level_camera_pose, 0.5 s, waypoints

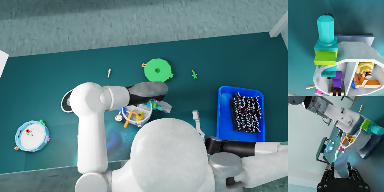R 85 1105 238, -92 15 36, 29 88 38, 34. L -74 1144 416, -44 89 16, -36 0 -93, 4. Camera 1260, -1 93 36, 100 1 0
R521776310408515536529588538034 L481786354456589516464500407004

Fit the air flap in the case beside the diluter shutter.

R521777309408515536529588538034 L481788354456589516464500407000
